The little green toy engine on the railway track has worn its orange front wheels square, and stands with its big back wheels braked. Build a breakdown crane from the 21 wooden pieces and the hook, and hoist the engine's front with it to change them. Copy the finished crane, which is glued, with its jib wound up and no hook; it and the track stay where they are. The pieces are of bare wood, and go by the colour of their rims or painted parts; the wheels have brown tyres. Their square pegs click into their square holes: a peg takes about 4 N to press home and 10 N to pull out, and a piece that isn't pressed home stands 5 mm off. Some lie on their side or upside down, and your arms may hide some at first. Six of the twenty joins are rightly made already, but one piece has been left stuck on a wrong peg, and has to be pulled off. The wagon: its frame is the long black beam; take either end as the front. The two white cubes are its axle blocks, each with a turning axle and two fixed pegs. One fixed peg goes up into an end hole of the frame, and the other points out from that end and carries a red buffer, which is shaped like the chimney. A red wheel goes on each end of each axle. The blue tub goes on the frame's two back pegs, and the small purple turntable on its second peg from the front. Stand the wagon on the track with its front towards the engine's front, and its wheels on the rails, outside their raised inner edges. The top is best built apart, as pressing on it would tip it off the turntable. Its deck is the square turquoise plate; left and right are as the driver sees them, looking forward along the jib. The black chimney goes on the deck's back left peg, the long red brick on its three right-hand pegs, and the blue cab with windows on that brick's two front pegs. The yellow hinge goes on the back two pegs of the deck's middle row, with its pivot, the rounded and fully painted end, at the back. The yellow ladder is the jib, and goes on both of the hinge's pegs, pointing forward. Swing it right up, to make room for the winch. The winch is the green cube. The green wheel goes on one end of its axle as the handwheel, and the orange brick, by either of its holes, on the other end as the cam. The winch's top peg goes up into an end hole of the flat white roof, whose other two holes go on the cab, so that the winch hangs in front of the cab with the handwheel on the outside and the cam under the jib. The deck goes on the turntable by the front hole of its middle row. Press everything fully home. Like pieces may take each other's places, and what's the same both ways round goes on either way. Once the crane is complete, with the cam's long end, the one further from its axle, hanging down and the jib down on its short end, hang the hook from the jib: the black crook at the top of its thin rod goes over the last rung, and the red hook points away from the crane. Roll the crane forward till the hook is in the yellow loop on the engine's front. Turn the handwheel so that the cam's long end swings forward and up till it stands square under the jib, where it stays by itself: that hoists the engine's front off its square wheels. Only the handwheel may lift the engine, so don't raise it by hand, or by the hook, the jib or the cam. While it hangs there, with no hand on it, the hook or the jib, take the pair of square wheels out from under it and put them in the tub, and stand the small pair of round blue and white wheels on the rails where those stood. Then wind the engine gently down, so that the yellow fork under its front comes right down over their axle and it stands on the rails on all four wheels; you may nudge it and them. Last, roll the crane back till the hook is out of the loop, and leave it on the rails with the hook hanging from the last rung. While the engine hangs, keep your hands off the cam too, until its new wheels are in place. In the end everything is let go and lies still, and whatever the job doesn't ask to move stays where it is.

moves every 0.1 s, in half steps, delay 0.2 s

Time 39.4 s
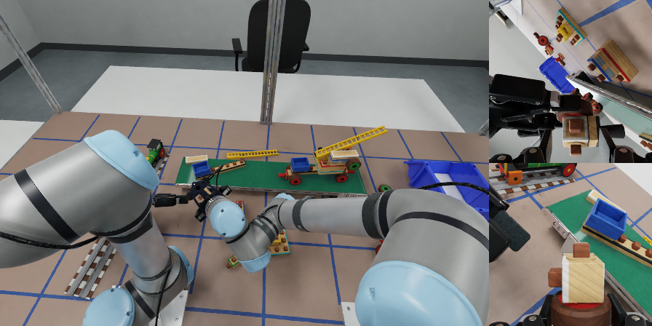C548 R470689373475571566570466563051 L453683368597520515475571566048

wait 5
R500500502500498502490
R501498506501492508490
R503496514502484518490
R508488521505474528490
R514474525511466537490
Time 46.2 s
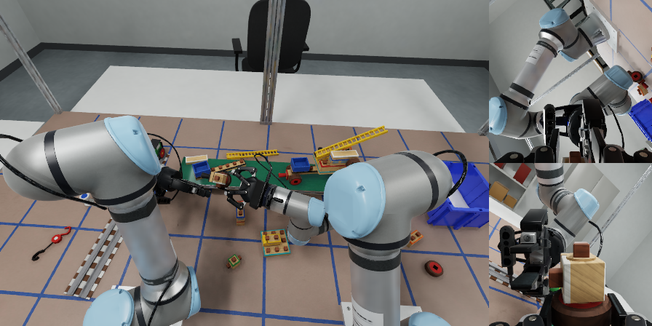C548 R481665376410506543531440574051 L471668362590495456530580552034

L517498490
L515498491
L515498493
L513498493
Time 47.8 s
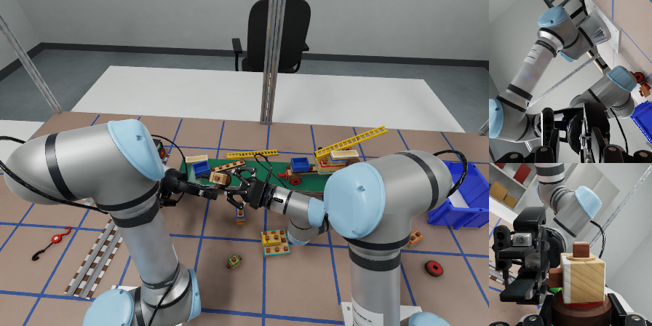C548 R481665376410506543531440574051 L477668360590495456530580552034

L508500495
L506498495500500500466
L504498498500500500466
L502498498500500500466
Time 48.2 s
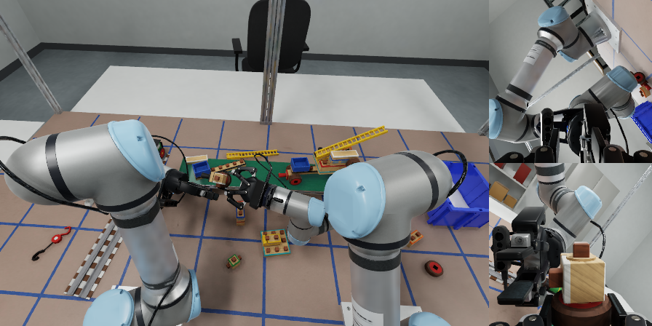C548 R481665376410506543531440574051 L478668359590495456530580552034

hold
L502500498500500500475
L502500498500500500489
hold
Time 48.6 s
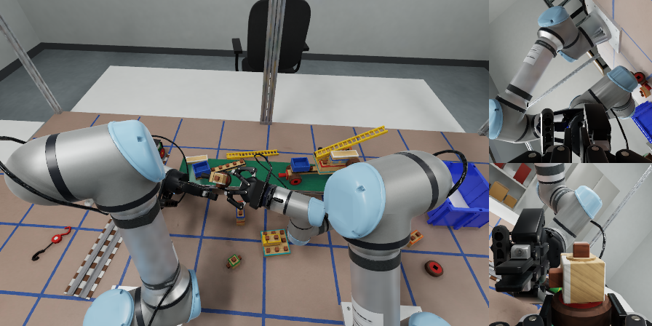C548 R481665376410506543531440574051 L478668359590495456530580552005

hold
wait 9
L498500500500500500534
L498500500500500500534
L498500500500500500534
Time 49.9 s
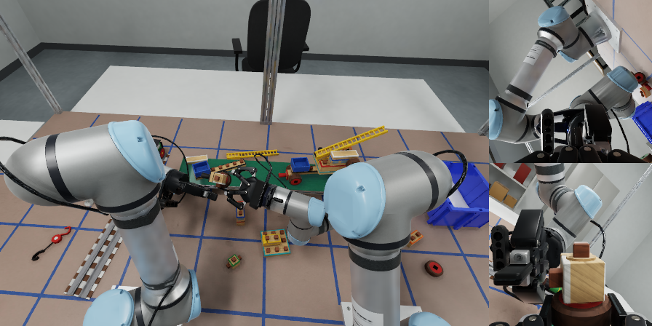C548 R481665376410506543531440574051 L478668359590495456530580552000

L498500500500500500534
L500500500500500500524
L500500502500500500511
hold
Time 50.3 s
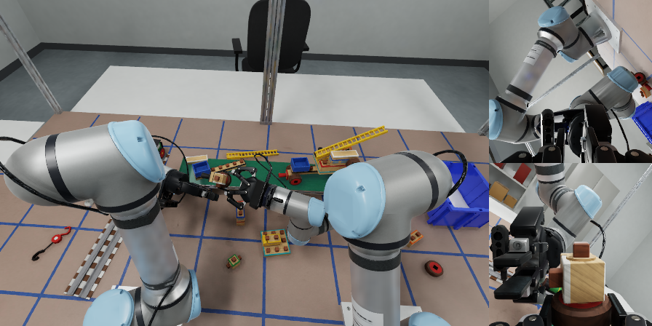C548 R481665376410506543531440574051 L478668359590495456530580552029

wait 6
L492500503
L486500505
L481500508
L477502510
L477502510
L477502510
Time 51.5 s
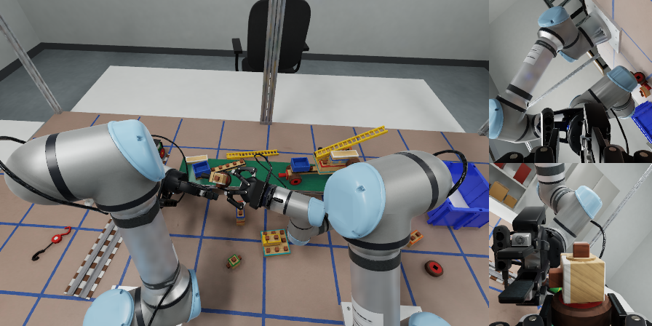C548 R481665376410506543531440574051 L477668360590495456530580552034

L481502508
L483500508
L483500508
L484500505
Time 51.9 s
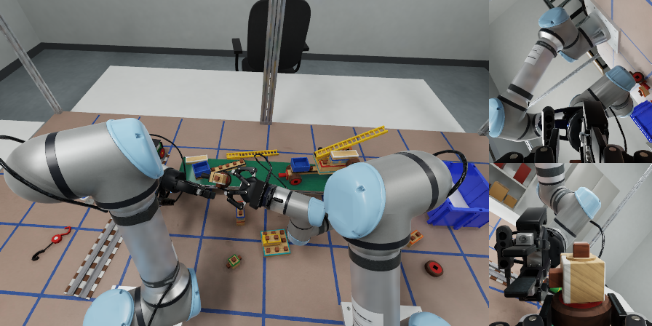C548 R481665376410506543531440574051 L475668361590495456530580552034

L484500505
L486500505
L486500505
L488500505
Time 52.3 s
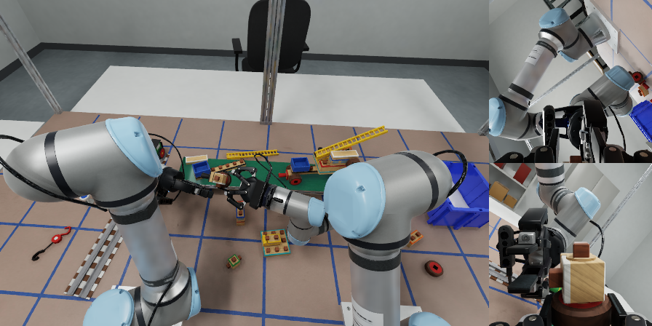C548 R481665376410506543531440574051 L473668362590495456530580552034

L488502505
L490502505
L490502503
L490500503
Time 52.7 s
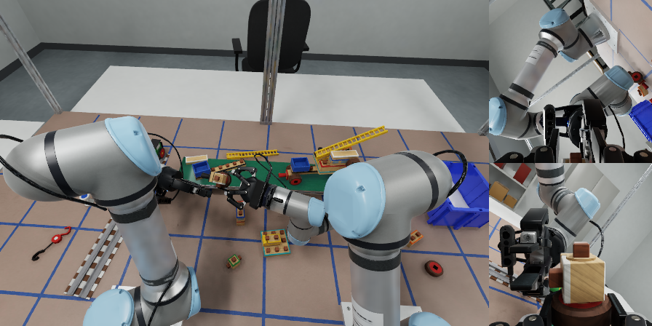C548 R481665376410506543531440574051 L472668362590495456530580552034

L490500503
L490500503
L490500503
L490500503
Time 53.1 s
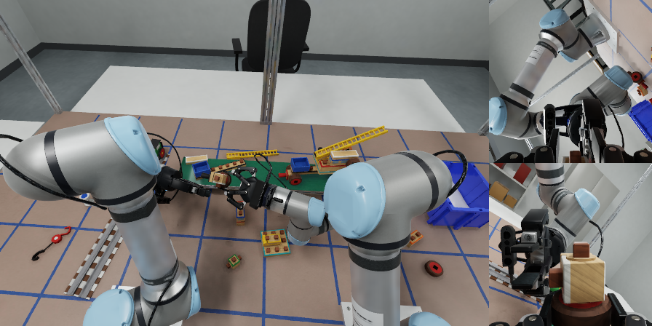C548 R481665376410506543531440574051 L471668363590495456530580552034

L490500503
L490500503
L492500503
L494500503
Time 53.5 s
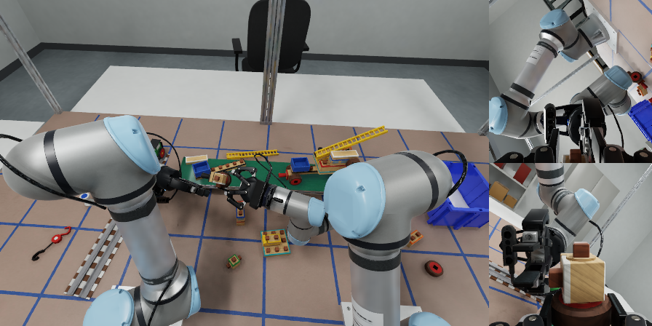C548 R481665376410506543531440574051 L470668363590495456530580552034

hold
hold
hold
hold
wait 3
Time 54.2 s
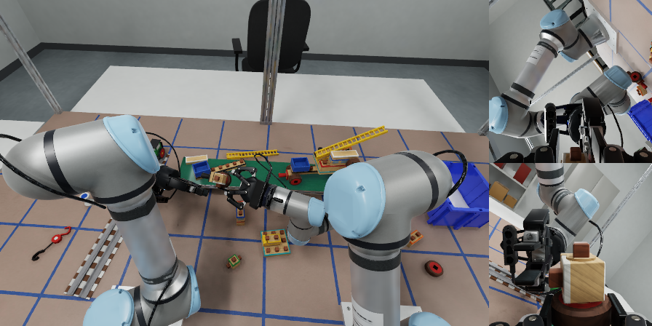C548 R481665376410506543531440574051 L469668363590495456530580552034

L494508501502492502500
L474526504509472509500
L451550510516446521500
L425572517523420530500
L408586524526404538500
L404588529526400538500
L418574526521416532500
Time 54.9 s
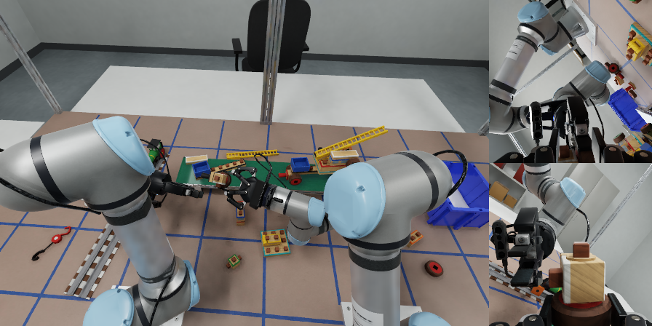C548 R481665376410506543531440574051 L464673364596503474514579560034

L443552519514440523500
L465532511509464513500
L482518506505480508500
L492508503502490504500
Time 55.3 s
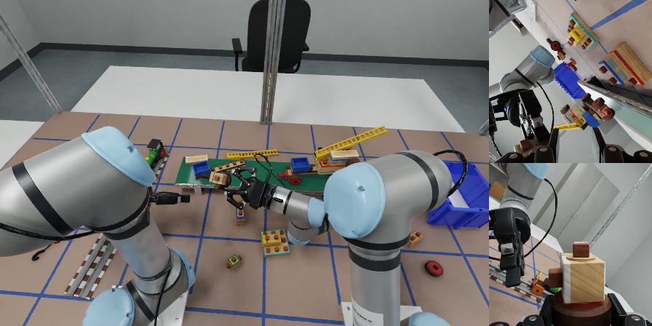C548 R481665376410506543531440574051 L454682367598518510481572566034

L498504500
hold
hold
R496502502494504499490
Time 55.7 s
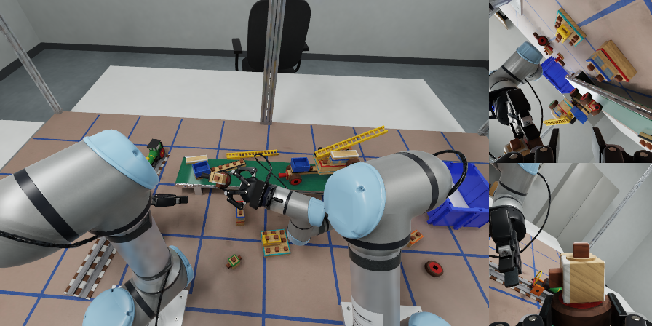C548 R481665376410506543531440574051 L452684368597520516475571566034

R487506509482510498490
R475516514465520495490
R467528513449530491490
R463544507436540486490
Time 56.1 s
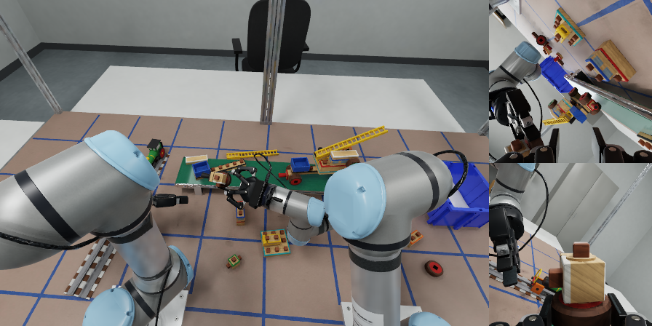C548 R480665377411508545533442575051 L452684368597520517474571566034

R467556495432546480490
R476564482434548478490
R490562473444544477490
R497552470458536480490
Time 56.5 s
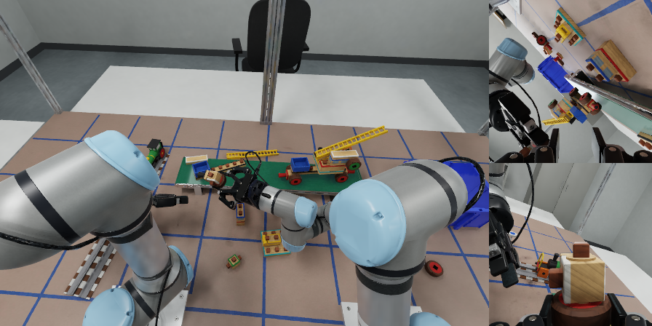C548 R476670378419524554542459581051 L452684368597520516474571566034

R502536476472524484490
R503520484483514489490
R501510490491508495490
R499504494
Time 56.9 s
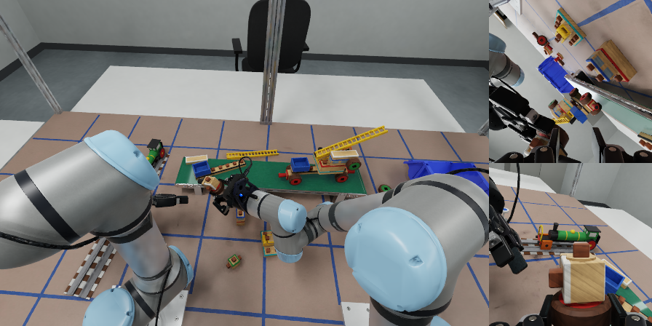C548 R475676376431541559552471581051 L452684368597520516475571566034

R500502496
R498500496
hold
hold
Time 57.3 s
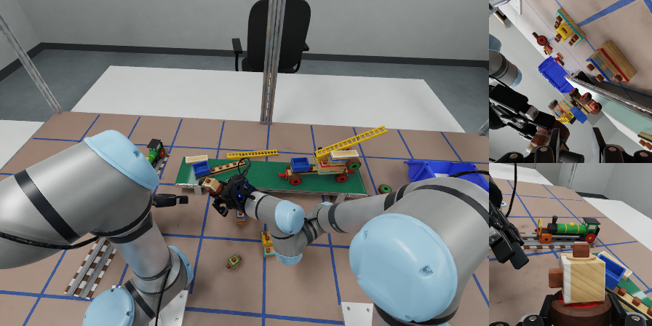C548 R475677375433544560553472580051 L452684368597520516475571566034

R496504500498502498490
R492516505491508495490
R485532511485516487490
R477548514478528478490
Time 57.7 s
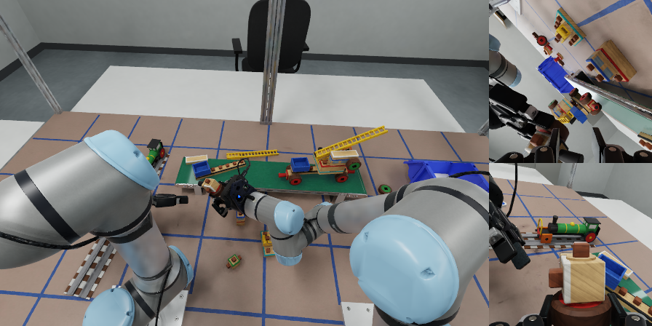C548 R475677375433545560554473580051 L452684368597520516475571566034

R475560510473536468490
R474564502472542462490
R479560492474546458490
R484546483480544458490
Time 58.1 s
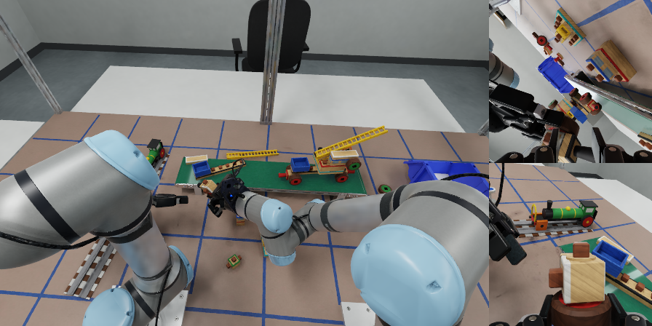C548 R473682376443554562559475577051 L452684368597520516474571566034

R490532479486538461490
R494518480493528468490
R497510486496518478490
R497506492499510486490
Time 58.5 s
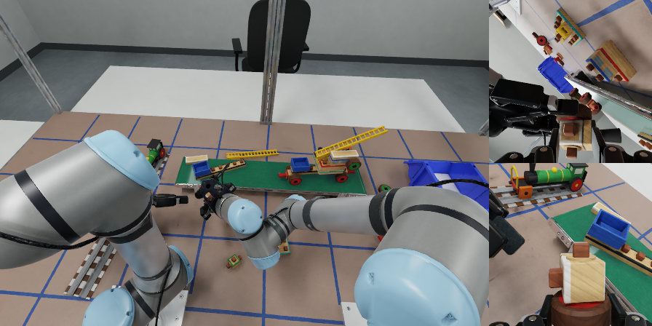C548 R471688374465568564568471568051 L452684368597520516474571566034

R498504498499506492490
R500504500
R500504502
hold
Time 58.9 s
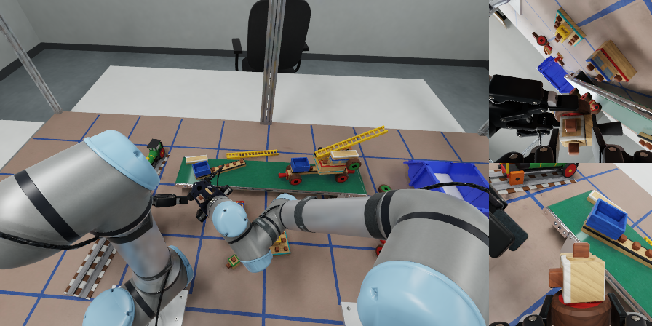C548 R470689373474571566569466564051 L452684368597520516474571566034

hold
hold
hold
hold
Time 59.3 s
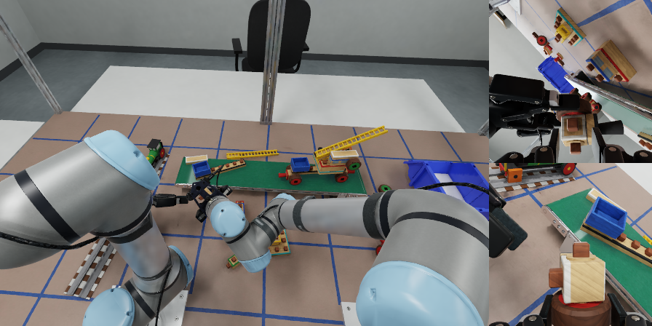C548 R470689373475571566569466563051 L452684368597520516474571566034

hold
hold
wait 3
L506500503496502502514
L515500507492504505514
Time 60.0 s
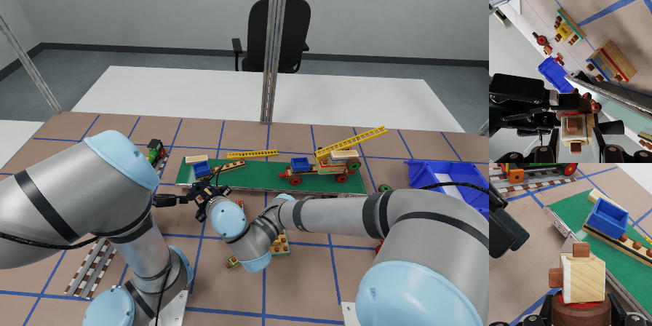C548 R470689373475571565569466564051 L452684368597520516474571566034

L519500508489506509514
L519500510489506509514
L521502508493504507505
L521502506494502505500
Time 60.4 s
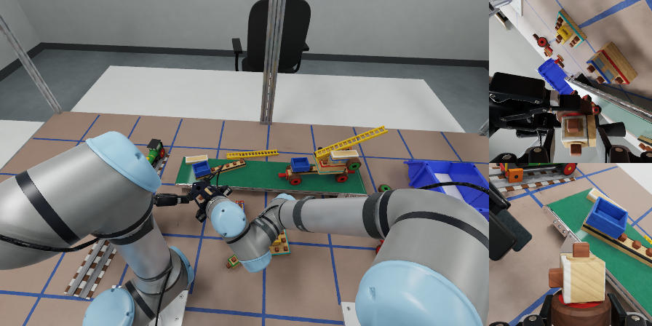C548 R470689373475571566569466564051 L454684368597522514474572564045

L520502504
L518504504
L518504502
L516504503
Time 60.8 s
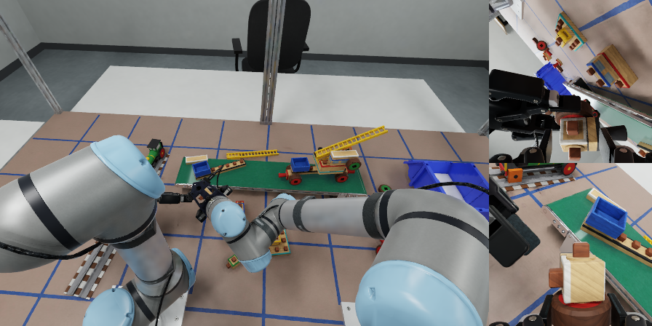C548 R470689373475571566569466563051 L456684369596524513473573562048

L516504501
L514504501
L514504501
L512504501
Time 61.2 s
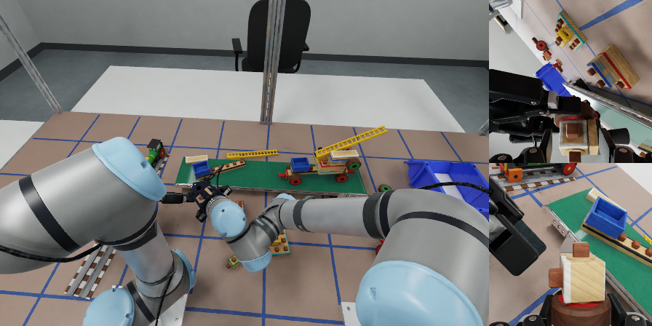C548 R471689373475571566569466563051 L458684369596524513473574562047

L510502501
L510502501
L508502501
L508502501
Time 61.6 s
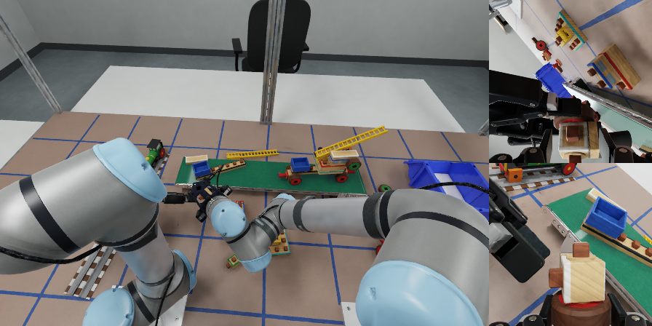C548 R471689373475571566569466563051 L459685370596524513473574562047

L508502501
L510502501
L510502499
L510502499
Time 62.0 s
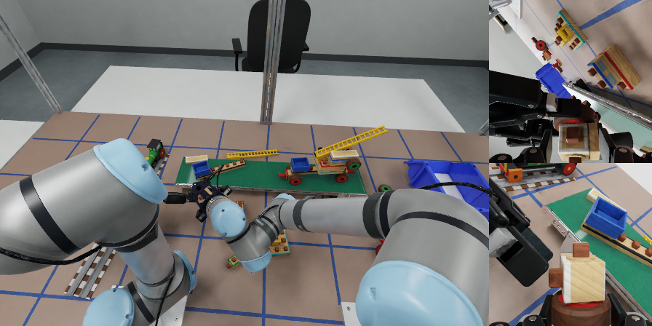C548 R470689373475571566569466563051 L460685370596524513473574562047

L510502499
L508502501
L506502501
L504502500500502500460
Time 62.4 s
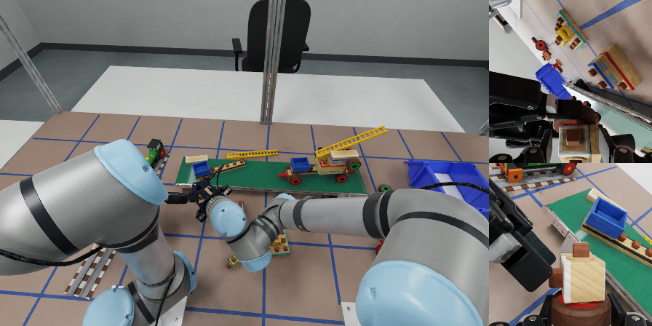C548 R470689373475571566569466563051 L461685370596524513473574562047

L504502500500502500460
L502502500500502500460
hold
L500500500502500500462
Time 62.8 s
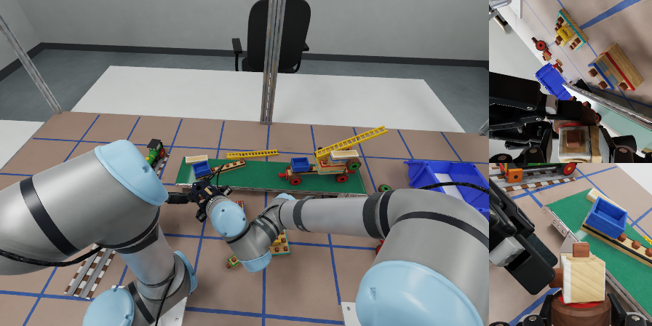C548 R470689373475571566569466563051 L462685370596524512473574562043

L500500500502500500476
L500500500502500500487
L500500500500500500487
L500500500500500500487
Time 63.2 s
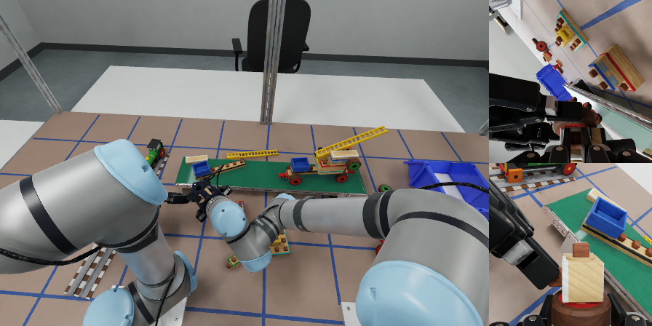C548 R470689373475571566569466563051 L462686370596524512474573563013

L500500500
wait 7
L500500500500500500535
L500500500500500500535
L500500500500500500535
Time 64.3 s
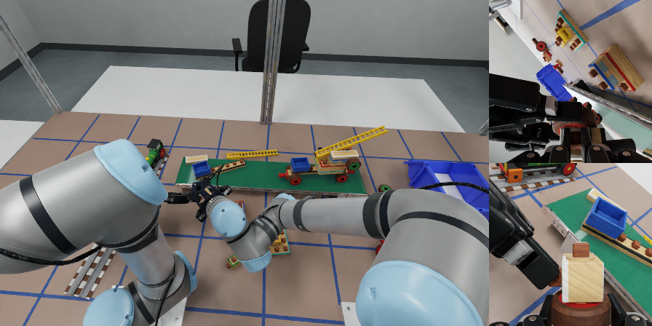C548 R470689373475571566569466563051 L462686370596524512474573563013

L500500500500500500535
L500500500500500500529
L500500500500500500515
hold
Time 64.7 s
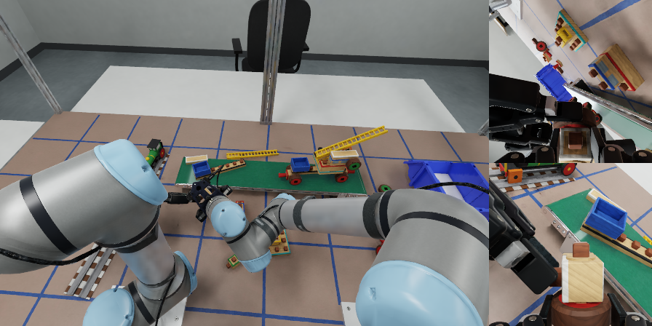C548 R470689373475571566569466563051 L462686370596524512474573563039

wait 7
L492498499
L484496499
L478494498
L476492498
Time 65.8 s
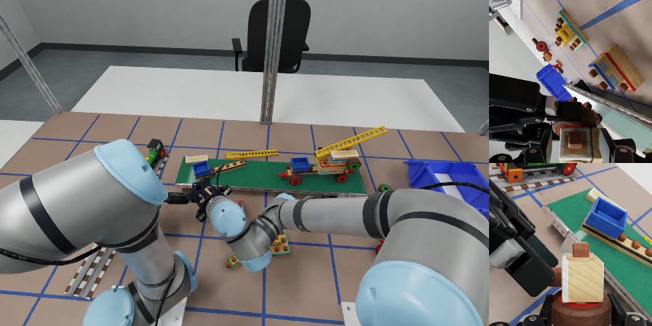C548 R470689373475571566569466563051 L462685370596524512474573563048

L476494498
L478494498
L480494498
L482496498
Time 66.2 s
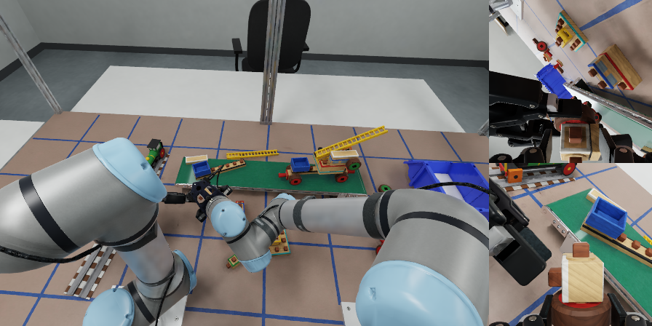C548 R470689373475571566569466563051 L459685369596524512474573563048

L484496497
L484496497
L486496499
L486496499
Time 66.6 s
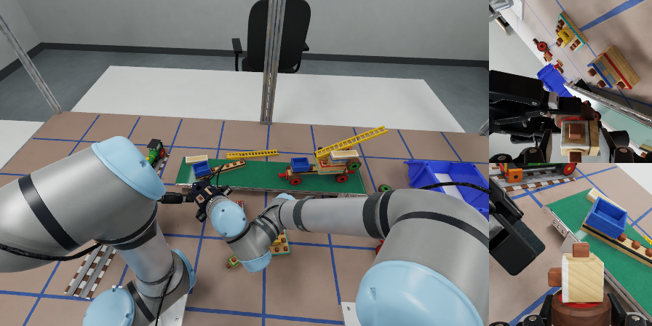C548 R470689373475571566569466563051 L457684369596524512474573563048

L488496499
L488498499
L490498499
L490498499
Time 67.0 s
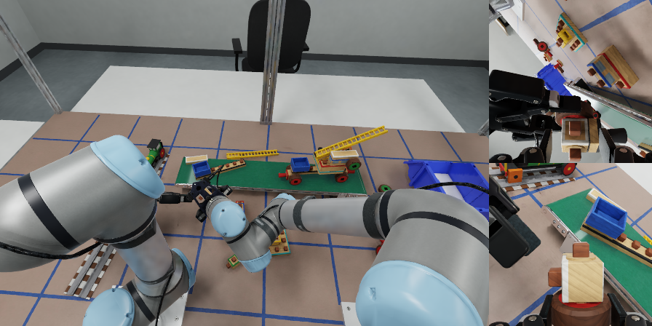C548 R470689373475571566569466563051 L456684369596524512474573563048

L490498499
L490498499
L490498499
L490498499
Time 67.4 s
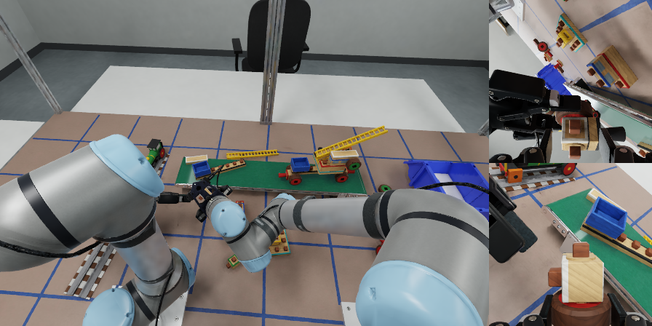C548 R470689373475571566569466563051 L455683369596524512474573563048

L490498499
L492498499
L492498499
L492498501
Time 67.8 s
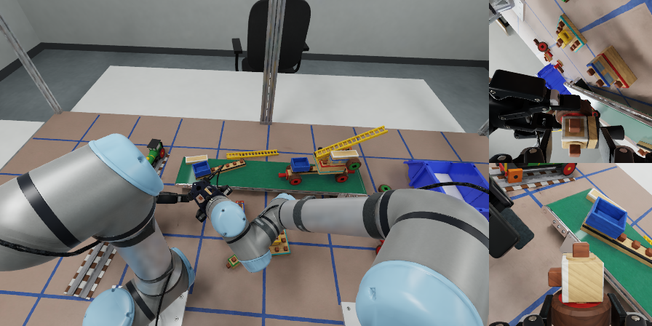C548 R470689373475571566569466563051 L454683369596524512474573563048

L494498501
L496498500
hold
hold
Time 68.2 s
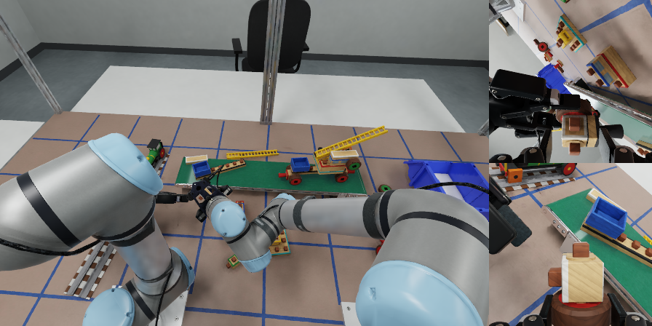C548 R470689373475571566569466563051 L453683369596524512474573563048

hold
L498500500504502502500
L500498500512510505500
L502496502527522510500
L504494504544536516500
L507492505560552521500
L507490509574566521500
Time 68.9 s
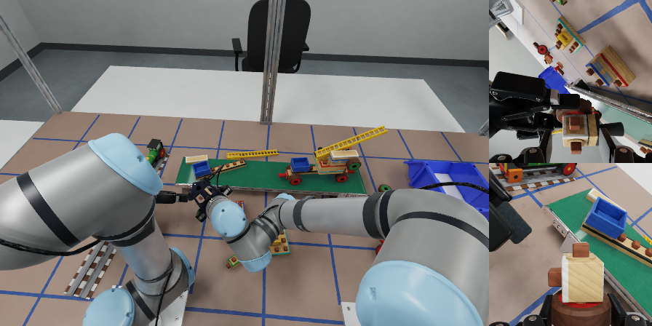C548 R470689373475571566569466563051 L452683369596526510475570567048

L509488513586578522500
L510486517596588519500
L512484523602596517500
L512482527604602513500
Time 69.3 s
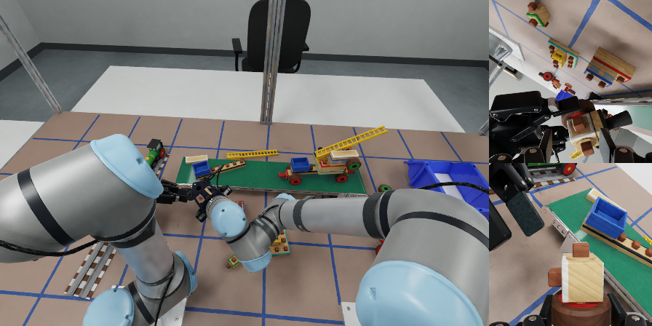C548 R470689373475571566569466563051 L453681370594534494489545589048

L515480533601604509500
L517480535595602505500
L517480537585596502500
L517482535574586499500
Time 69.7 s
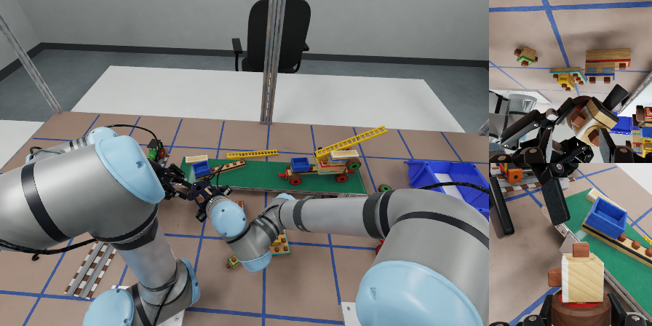C548 R470689373475571566569466563051 L454679373585547474527505596048

L517484531560572499500
L514488523544554498500
L509494515528536497500
L507496509516522499500
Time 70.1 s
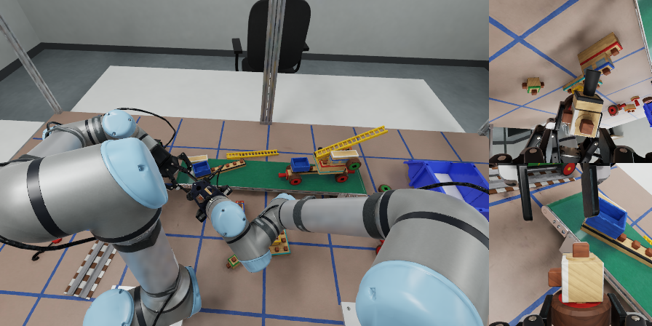C548 R470689373475571566569466563051 L456677377572558462559477577048

L505498506508512499500
L502500504502506500500
hold
hold
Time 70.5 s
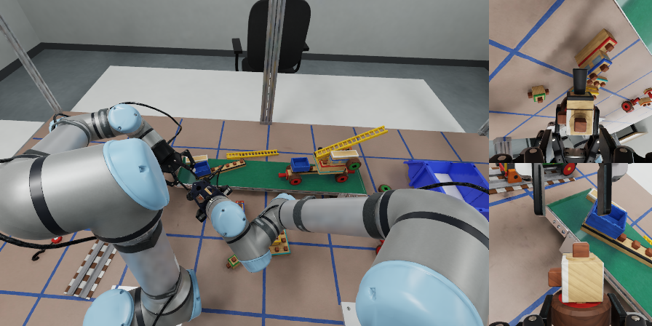C548 R470689373475571566569466563051 L457676378568561459567469567048

hold
hold
hold
hold
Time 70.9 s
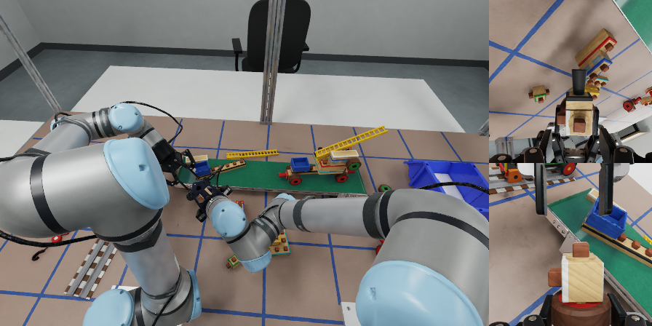C548 R470689373475571566569466563051 L457676379568561458568470567048

hold
L507508493500500500511
L515514491502500500511
L517516488502500500511
L521518486502500500511
L523518486502500500505
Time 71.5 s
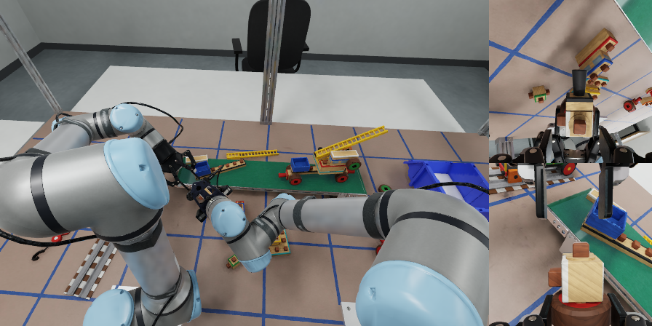C548 R470689373475571566569466563051 L458677378568561458568470567051

L523518486
L523518486
L521518486
L519516488
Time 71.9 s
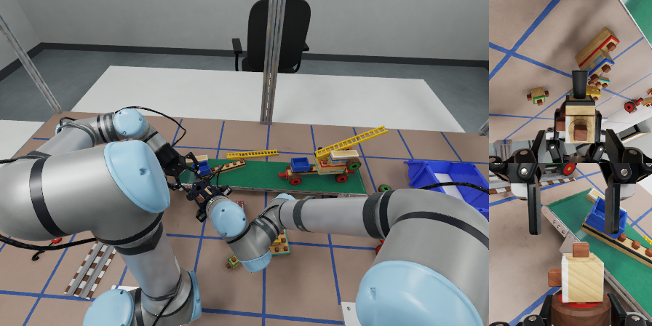C548 R470689373475571566569466563051 L460679377568561459568469566059

L519514488
L517514490
L515512491
L513512491
